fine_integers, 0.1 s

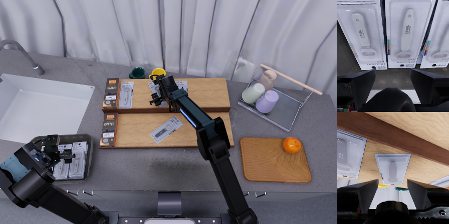R 573 40 130, 56 28 -78, -45 90 0, 57. L 276 492 89, 48 6 -87, -9 100 2, 57. Camera -5 -6 1035, 47 2 -88, 1 -100 -1
57262,4018,13035,-5656,24088,1997,5677,27598,49192,8851,-1118,26327,532,5654

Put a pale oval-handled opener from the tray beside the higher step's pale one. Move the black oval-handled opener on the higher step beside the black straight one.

57262,4018,13035,-5657,24079,1989,5609,26500,49819,8647,-1084,26263,324,5633
